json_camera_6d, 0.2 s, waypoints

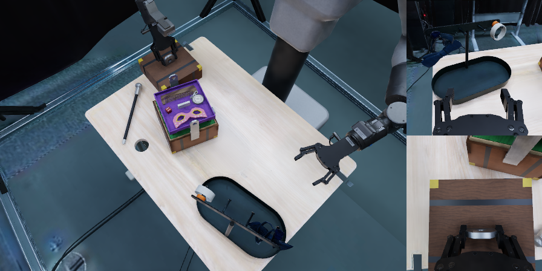R -125 -279 999, 30 74 60, -80 54 -27, 44. L 276 91 731, -85 53 5, -47 -79 39, 72. Camera 879, 0 -45 -90
{"right": {"position": [-0.125, -0.279, 0.999], "rotation": [0.522, 0.397, -0.755, -0.799, 0.537, -0.270], "gripper": 0.044}, "left": {"position": [0.276, 0.091, 0.731], "rotation": [-0.246, -0.302, -0.921, -0.470, -0.794, 0.386], "gripper": 0.072}}

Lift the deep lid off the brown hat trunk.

{"right": {"position": [-0.123, -0.275, 1.011], "rotation": [0.521, 0.396, -0.756, -0.799, 0.538, -0.269], "gripper": 0.000}, "left": {"position": [0.276, 0.091, 0.731], "rotation": [-0.246, -0.302, -0.921, -0.470, -0.794, 0.386], "gripper": 0.072}}
